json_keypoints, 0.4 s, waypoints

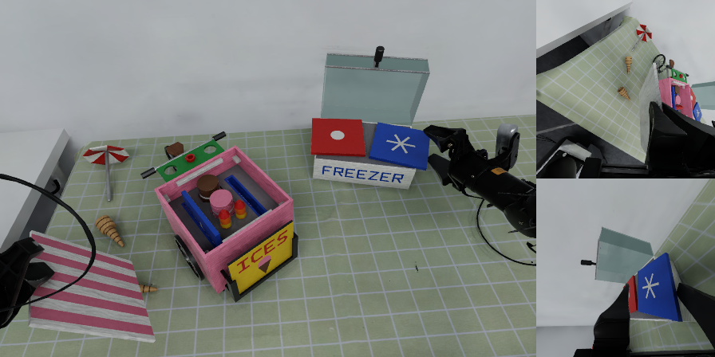R 529 -304 105, 91 38 -17, -4 -33 -94, 77. L 206 305 225, 69 -3 -72, 51 -68 53, 5. Camera 17 9 606, 66 3 -75, 0 -100 -5
{"right": {"points": [420.0, -349.8, 125.4, 530.9, -287.8, 150.5, 527.0, -320.1, 58.9]}, "left": {"points": [122.4, 308.7, 311.7, 212.0, 296.2, 231.9, 199.2, 313.0, 218.7]}}

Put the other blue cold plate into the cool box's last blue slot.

{"right": {"points": [425.3, -356.2, 111.8, 539.1, -300.2, 138.5, 530.5, -323.4, 43.5]}, "left": {"points": [122.1, 310.6, 311.2, 211.1, 298.5, 230.9, 200.9, 312.0, 220.1]}}
